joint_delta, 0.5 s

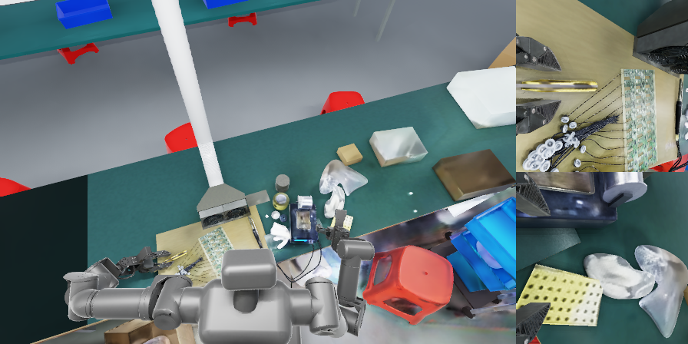R joints 4 -20 -26 -126 -46 89 -16, 418 -388 80, 56 -3 -83, -11 -99 -4, 108. L joints 29 88 -33 -81 45 -37 -30, 249 423 20, 34 -62 -71, -88 -48 0, 42. Camera -86 -45 1424, 52 2 -85, 3 -100 -1

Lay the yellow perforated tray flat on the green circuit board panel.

R444516469615457479372499 L536595450469564429540501
